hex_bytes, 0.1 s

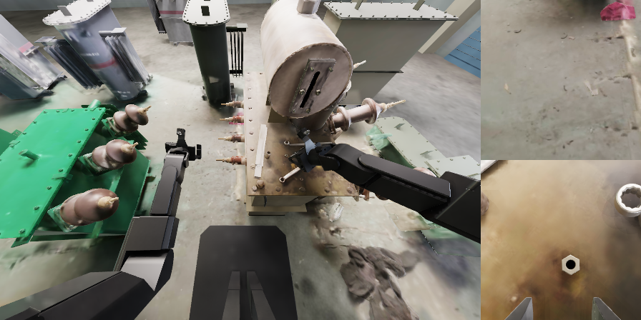R 217 457 282, -37 79 49, 80 0 60, 32. L -250 523 383, -11 55 83, 99 16 3, 99. Base. Camera 497, 1 86 51, 100 -1 0

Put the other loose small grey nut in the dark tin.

800800800800800800ACF80080080080080080002C800800800
